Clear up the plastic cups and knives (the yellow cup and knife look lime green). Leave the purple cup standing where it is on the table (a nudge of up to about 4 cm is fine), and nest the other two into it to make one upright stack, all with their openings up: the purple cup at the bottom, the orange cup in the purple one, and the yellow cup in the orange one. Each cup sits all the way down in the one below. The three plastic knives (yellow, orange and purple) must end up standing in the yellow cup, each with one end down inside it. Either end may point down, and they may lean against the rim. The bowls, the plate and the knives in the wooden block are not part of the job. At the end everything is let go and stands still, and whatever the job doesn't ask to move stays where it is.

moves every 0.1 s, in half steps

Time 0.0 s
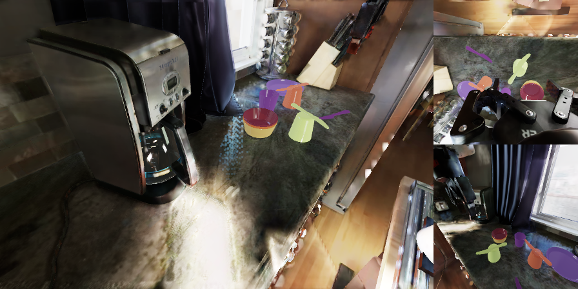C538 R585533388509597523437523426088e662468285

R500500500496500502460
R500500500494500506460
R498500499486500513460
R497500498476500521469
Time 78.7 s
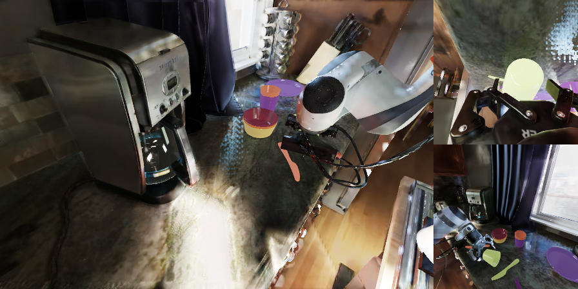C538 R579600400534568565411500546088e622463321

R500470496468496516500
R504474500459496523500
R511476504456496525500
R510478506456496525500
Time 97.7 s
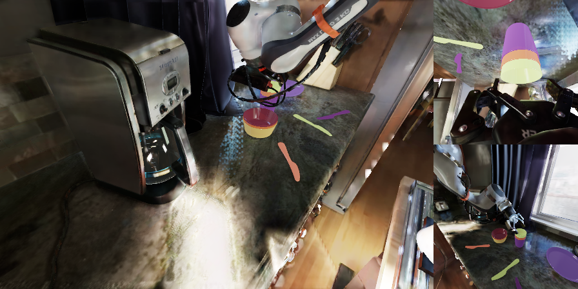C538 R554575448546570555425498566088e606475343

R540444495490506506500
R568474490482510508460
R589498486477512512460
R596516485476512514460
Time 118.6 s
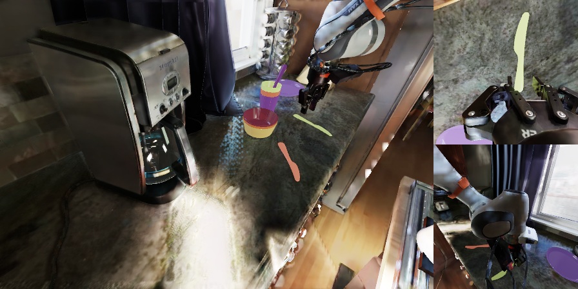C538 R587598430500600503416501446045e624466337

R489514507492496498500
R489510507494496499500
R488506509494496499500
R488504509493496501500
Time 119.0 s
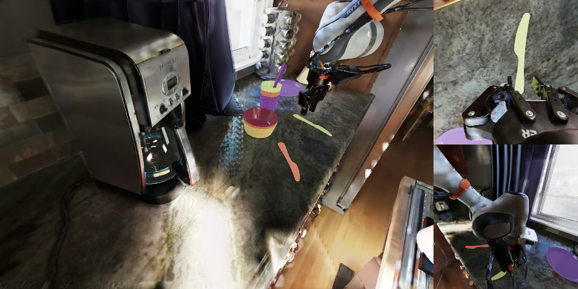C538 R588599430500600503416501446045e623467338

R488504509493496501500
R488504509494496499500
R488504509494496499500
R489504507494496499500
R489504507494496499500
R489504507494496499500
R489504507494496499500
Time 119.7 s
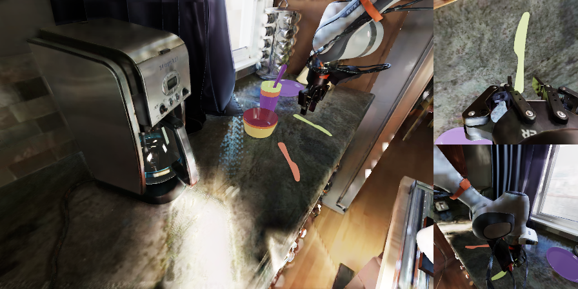C538 R587599430500600503416501446045e623467338

R489504507494496499500
R490504506494496499500
R493504505
R494504503
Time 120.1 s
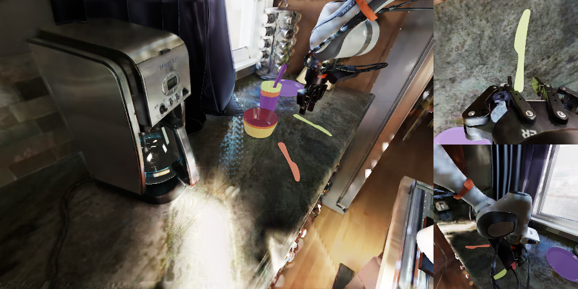C538 R587600431500600501417500445045e622468339

R496502500
R497500498
R498500496
R498498496
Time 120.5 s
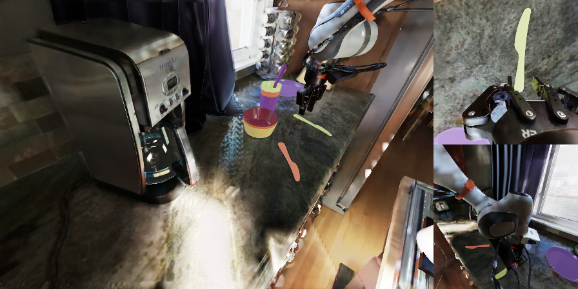C538 R586600431500600500417500445045e622468340

R498498496
R498498496
hold
hold
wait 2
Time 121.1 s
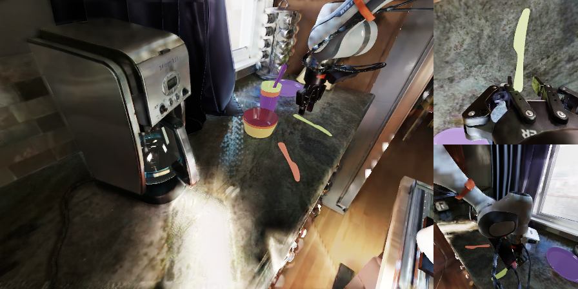C538 R586600431500600500417500445045e622468340

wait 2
R500506500
R500512500
R500522500
R502532501
R502536501
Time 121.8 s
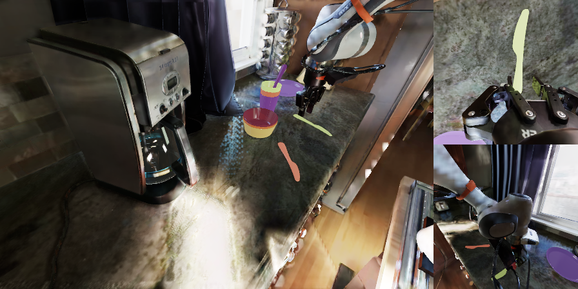C538 R586602430500600498417499445045e621469340

R501536505
R500532509504500500491
R500526512506500501491
R500522512506500501486
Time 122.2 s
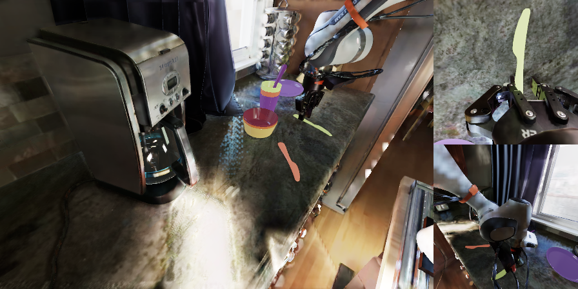C538 R586605430501600497417499444035e619470342

R500518512506500501493
R500516512506500501494
R500514512505500503500
R500512512505500503500
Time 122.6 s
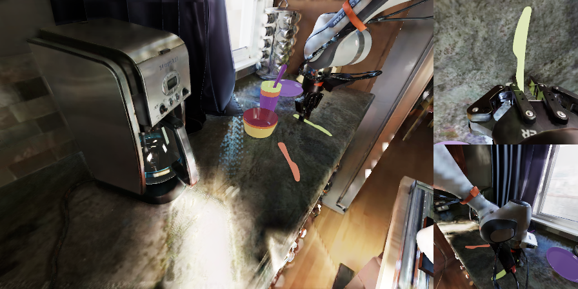C538 R586607430501600497417499444028e619470343

R500510512506500501500
R500508512506500501500
R500508512506500501500
R500508512506500501500
R500508512506500501500
R500508512506500501500
R501508510506500501500
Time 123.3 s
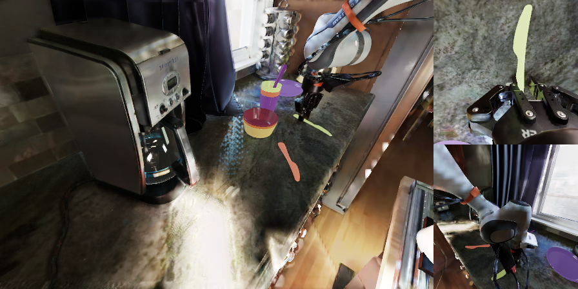C538 R586607430500600498417499444028e619470343

R502508508
R503506502503500499472
R503504502502500501472
R503504499502500501475
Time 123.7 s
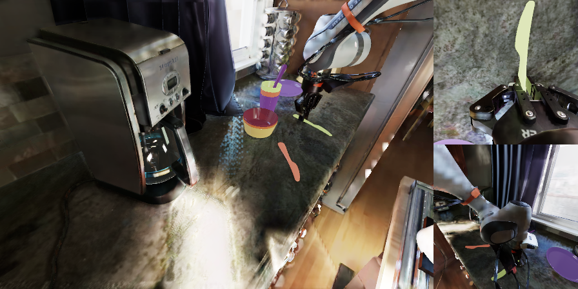C538 R586607431500600499417500444018e619471344

R503504499502500501483
R503504499502500501483
R503504499502500501483
R503504499
R502504497
R502504497
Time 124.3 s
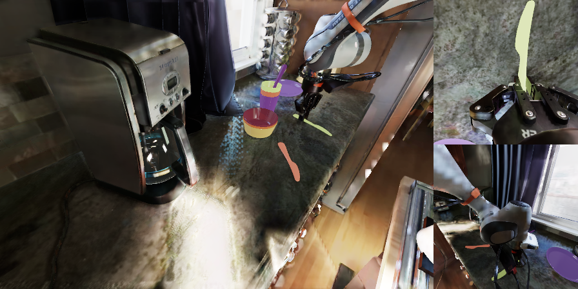C538 R586607431500600500417500444018e619470344

R502504497
R502492497
R503480495
R500458496508510502490
R499434497515520506490
R499414497524530511490
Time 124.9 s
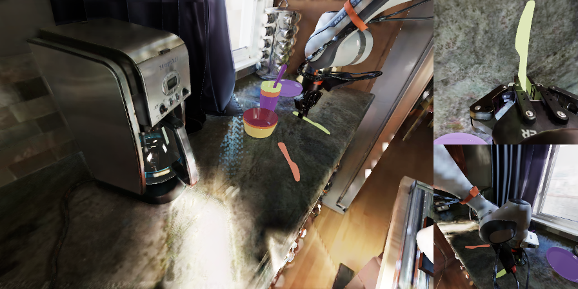C538 R585604433498600504414500448018e620469342

R501402489529536514490
R502398485532540513490
R499398481532542513490
R495402481533542512490
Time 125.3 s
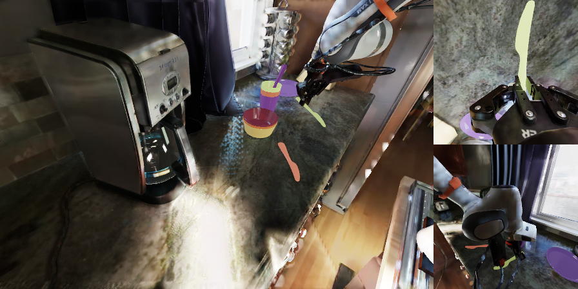C538 R584591436494597521406501465018e627465332

R491404483534542513490
R487408486535544511490
R485410489535544511490
R484412496534544508490
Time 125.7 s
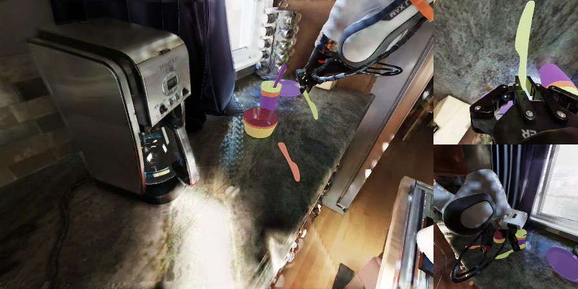C538 R581579436496592540401502485018e633462324

R486414501535544506490
R484414507536544505490
R486416513537546500490
R488414521537548496490
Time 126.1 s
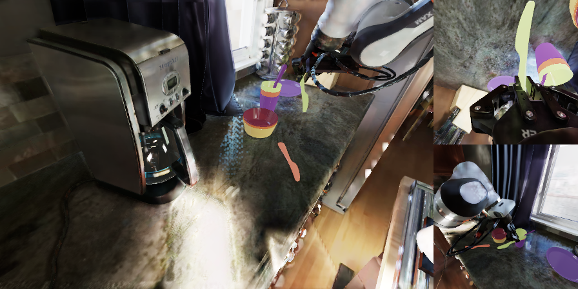C538 R576569437502583555400500504018e634461318

R486410529538548494490
R482408536539548492490
R479410541540548491490
R475414543542548487490
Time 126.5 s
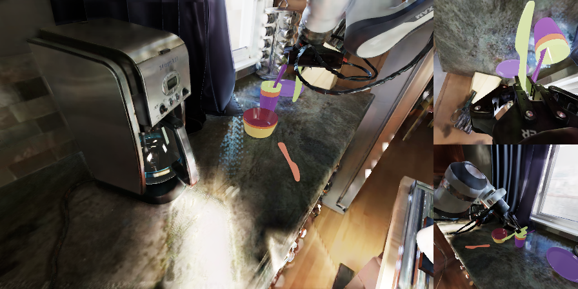C538 R572558439518573567403501525018e631461317

R468420548542548487490
R459428552540548486490
R452432556541546484490
R447438560539546483490
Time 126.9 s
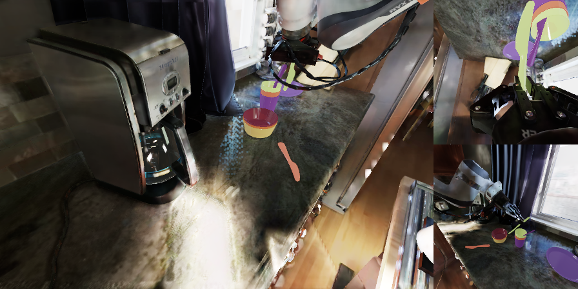C538 R567548443538558572411502545018e625463323

R443442560539546481490
R450456555532540484490
R459470548528532488490
R470478540524526491490
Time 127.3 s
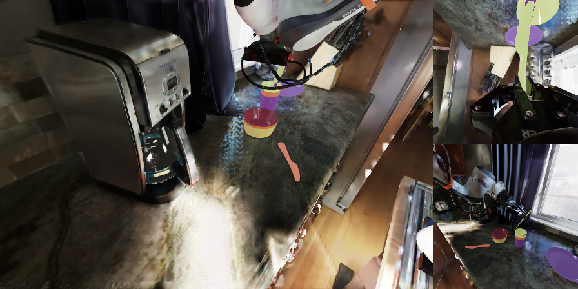C538 R560545448553546571419503559018e614468334

R478476534521522491490
R485472526518518492490
R489474519516514496490
R495480513514510496490
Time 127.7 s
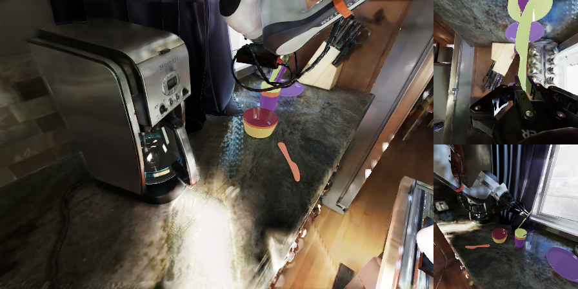C538 R558545451558543569423503563018e609472339

R499480511514508496490
R501480507514506496490
R501476505514506496490
R501474505513506498490
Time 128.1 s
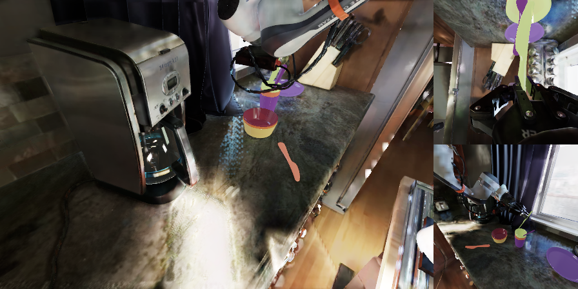C538 R558547451559542569423503564018e608473340

R501472505513506498490
R501472505513506498490
R502472504513506498490
R502472504513506498490
R502472504513506498490
R504472505513506498490
R504472505513506498490
R501478505511506497490
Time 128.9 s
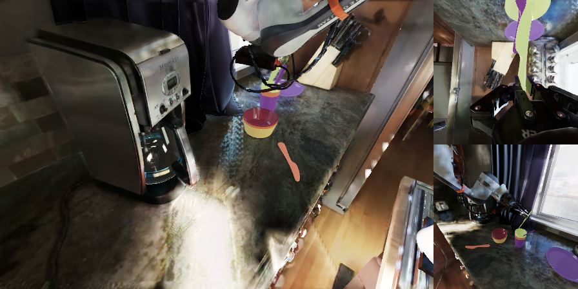C538 R558545451559541569424502565018e608473340

R501480505508504498490
R501482505508504498490
R501484505508504498490
R501484505508504498490
R501484505508504498490
R501484505508504498490
R501482505508504498490
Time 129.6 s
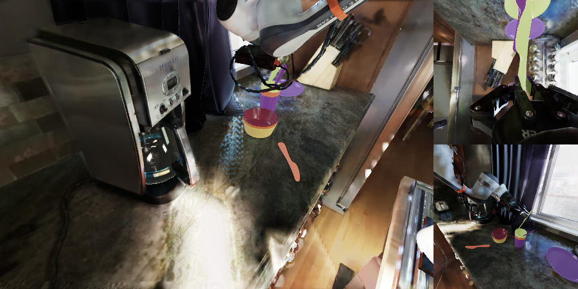C538 R558545452560539569424501565018e608473340

R501486505505504499490
R501492503
R501494503
R502496501
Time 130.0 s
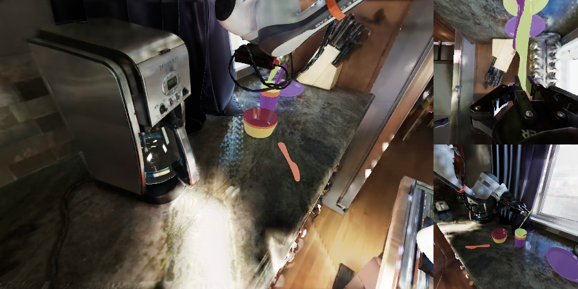C538 R558544452561538569425500566018e607473340

R502496501
R502496501
R502496501
R503496502
R502496501
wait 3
R502504501
R502508501
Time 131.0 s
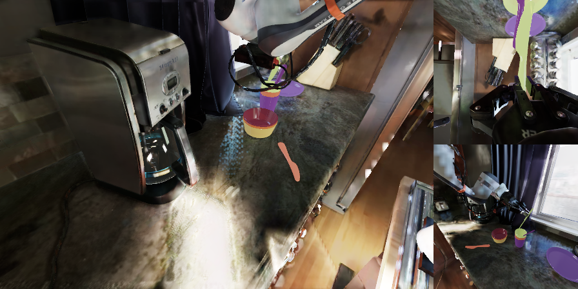C538 R558543452561538569425500566018e607473340

R503524499
R501538498
R501554498
R501566498
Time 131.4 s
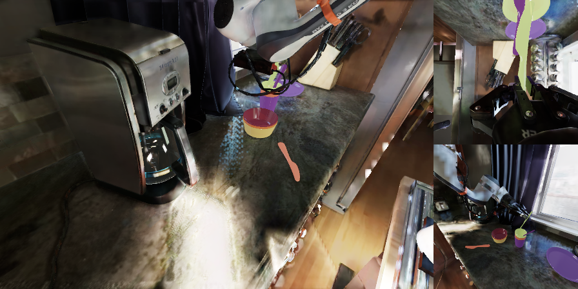C538 R558547452562538569426500567018e606474342

R503572499
R503574499
R503570499
R501566498
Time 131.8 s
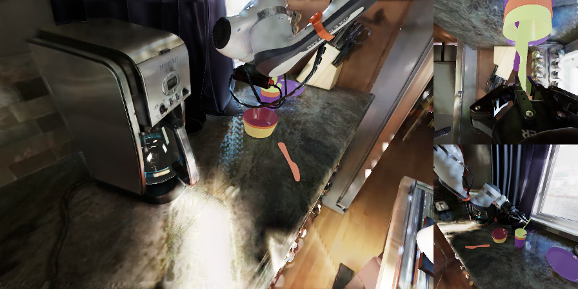C538 R558559452563537568427501568018e603478345

R500550500498494503490
R500534500498494503490
R500520500498494503490
R500512500498494503490
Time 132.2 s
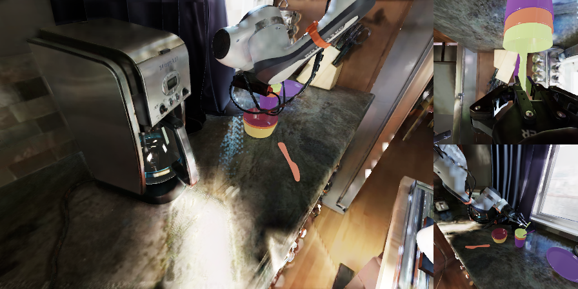C538 R558563452564536568427501568018e601479347

R498510499498494503527
R498508499498494503527
R498508499498494503527
R500508500498494503518
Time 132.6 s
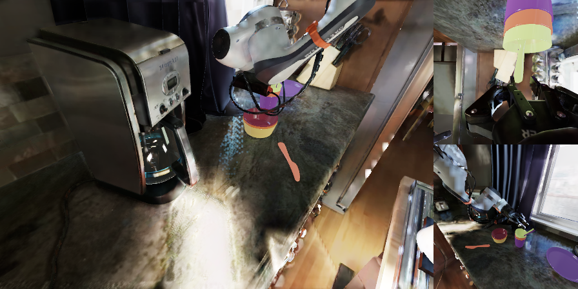C538 R558563452564536568427501568035e601479347

R500508500498494503509
R500508500498494503500
R500508500498494503500
R500510500498494503500
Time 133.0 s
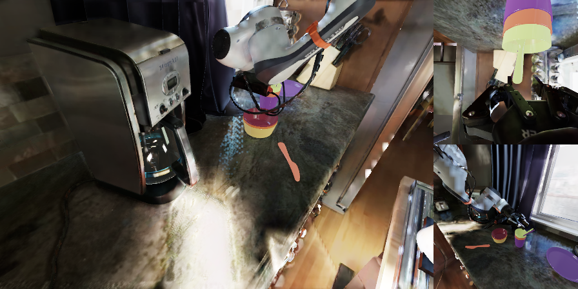C538 R558564452563537569426501567045e601479347

R501506498
R504502498
R503498495
R503498495
R499490490
R495480485
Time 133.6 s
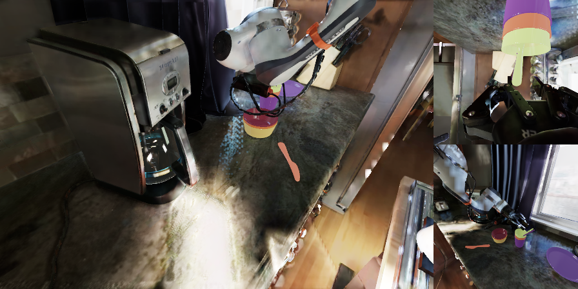C538 R558565452562537569425501567045e601479346

R487464474
R480450463498498503500
R486460444490492510500
R496476422478486515500
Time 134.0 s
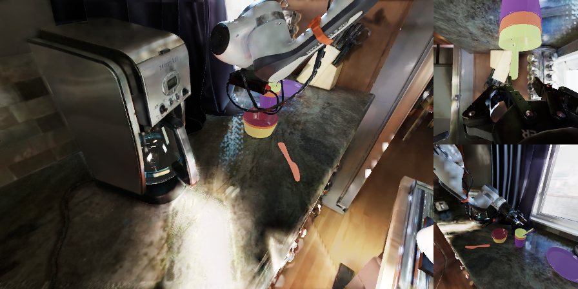C538 R553561448559540571424499565045e603477343

R508498405469478519500
R516510394462472522500
R525508415471478515500
R529512413471476515500
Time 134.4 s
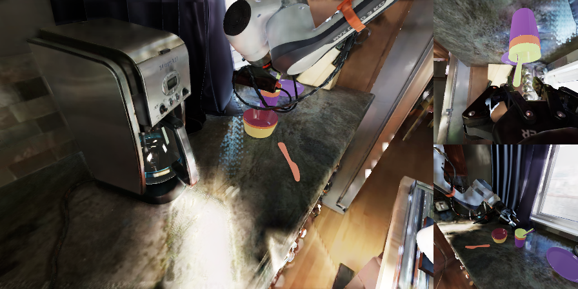C538 R552563438547554570418499557045e610470336

R523520407468474516500
R519518423471480514500
R520516417470478513500
R517520410466474515500
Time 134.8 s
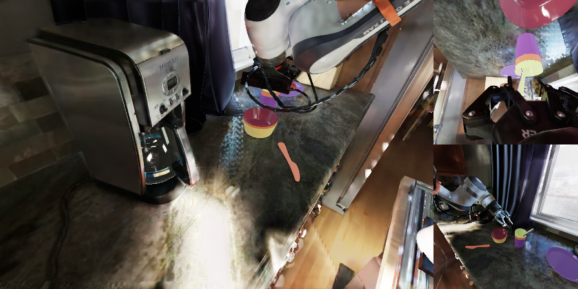C538 R553567427534568565412499547045e618465327

R517514427472478512500
R519516421471478511500
R518520416468474512500
R516516431472478509500
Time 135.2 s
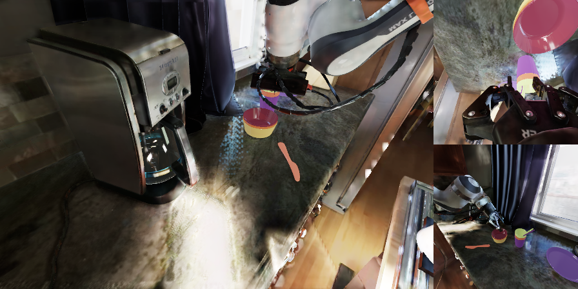C538 R553572416523579557407500537045e624462320

R517518429472478509500
R515522421466476511500
R512518435474480508500
R512520431472476509500
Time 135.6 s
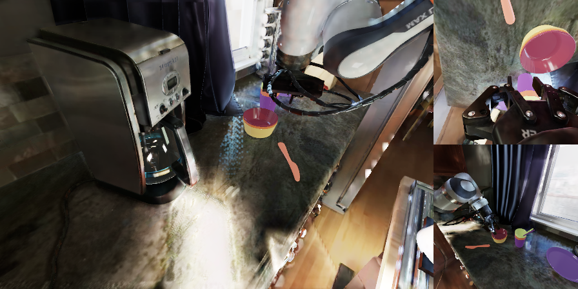C538 R554577407514588546404501528045e628461316

R510526423467474509500
R509520436473478507500
R508524433471476506500
R508532426468474507500
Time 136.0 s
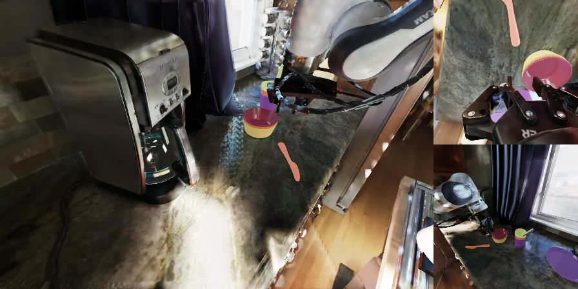C538 R555582397507594533401501517045e631461314

R505526438474478506500
R505532438471476506500
R504536440469474505500
R504532449474478506500
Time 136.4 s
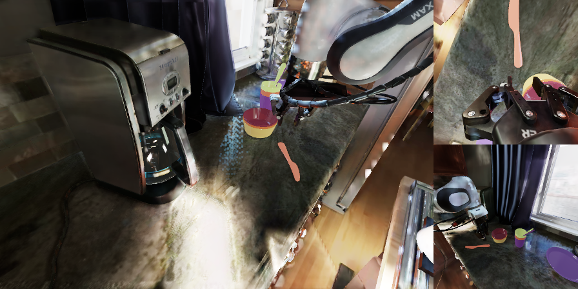C538 R556588388503598518400501506045e632461314

R500534459475480504500
R498536467477482503500
R495538472478482502500
R496532479483486502500
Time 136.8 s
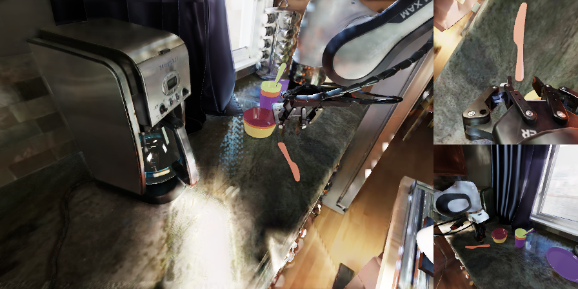C538 R556593383501600508400501498045e631461316

R495528485486490501500
R492524491487492502500
R490520494490492501500
R490518497492492502500
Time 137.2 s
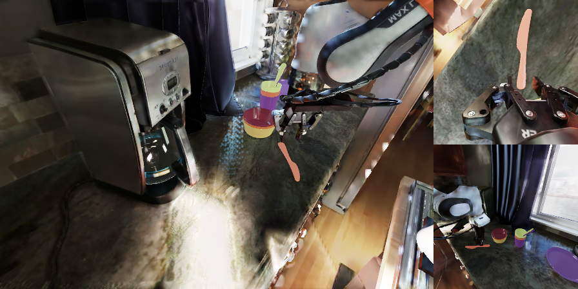C538 R557597381501600502400502494045e629461318

R487514499494494503500
R486514501495496504500
R486514504
R486510504
